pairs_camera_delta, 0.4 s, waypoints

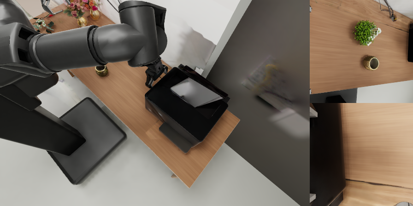R 22 -118 874, 22 42 88, 66 -73 18, 107. L -515 -515 887, 43 68 59, -62 70 -36, 107. Camera 863, 4 -42 -90

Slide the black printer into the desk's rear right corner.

R: position x=+5 y=+2 z=-2 rotation rx=-0.3 ry=+0.7 rz=+0.2 | L: position x=+0 y=+0 z=+0 rotation rx=+0.0 ry=-0.1 rz=+0.0
